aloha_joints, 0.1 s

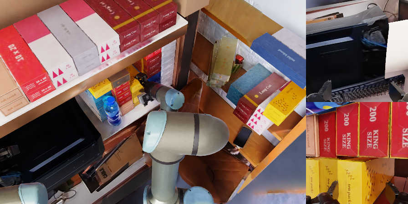R joints 60 -77 132 -196 -54 65, 618 -276 200, 84 20 -51, 50 11 86, 74. L joints 73 -126 111 -103 -82 -14, 375 317 423, 47 2 -88, -1 100 2, 88. Camera -128 0 1235, 50 -24 -84, -43 -90 0
[1.278, -2.196, 1.938, -1.795, -1.429, -0.246, 1.00, 1.042, -1.348, 2.312, -3.418, -0.949, 1.129, 0.85]

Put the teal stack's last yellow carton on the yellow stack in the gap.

[1.278, -2.196, 1.938, -1.795, -1.429, -0.246, 1.00, 1.053, -1.446, 2.448, -3.544, -0.967, 1.227, 0.92]
